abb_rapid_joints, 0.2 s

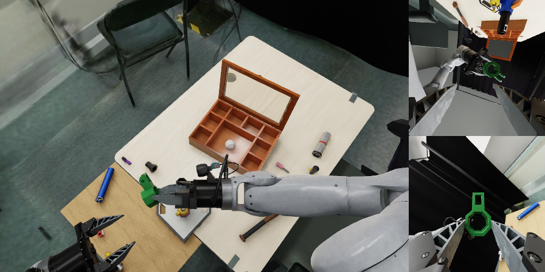R joints -86 -31 34 -108 92 -7 32, 318 -16 239, 46 89 2, 51 -25 -82, 44. L joints 86 -29 -47 -94 117 25 66, 275 81 256, 4 -100 9, 99 2 -16, 69. Camera 91 -19 902, 41 -23 -88, -48 -88 0
T_ROB_R: MoveAbsJ [-86.0,-31.1,34.1,-107.8,92.5,-7.1,31.7], vmax, fine, tool0;
T_ROB_R: g_MoveTo 43.7;
T_ROB_L: MoveAbsJ [86.0,-29.3,-46.6,-93.6,117.3,25.2,66.0], vmax, fine, tool0;
T_ROB_L: g_MoveTo 68.6;

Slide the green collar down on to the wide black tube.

T_ROB_R: MoveAbsJ [-86.7,-33.0,33.2,-106.9,91.5,-8.4,35.8], vmax, fine, tool0;
T_ROB_R: g_MoveTo 0.0;
T_ROB_L: g_MoveTo 69.8;
